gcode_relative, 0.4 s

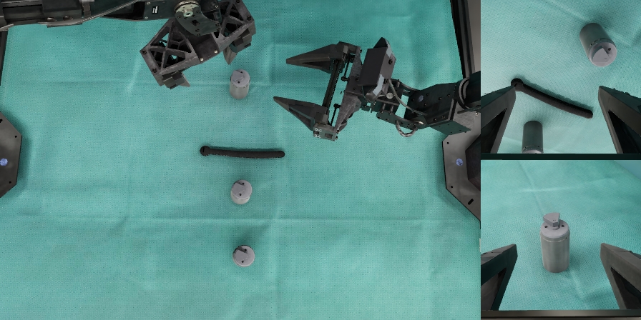R 122 -78 96, 30 93 -20, 95 -30 0, 65. L 121 53 150, 4 -10 -99, 50 -86 10, 65. Camera -167 30 794, 22 -5 -98, 1 -100 5

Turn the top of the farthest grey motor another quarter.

M2
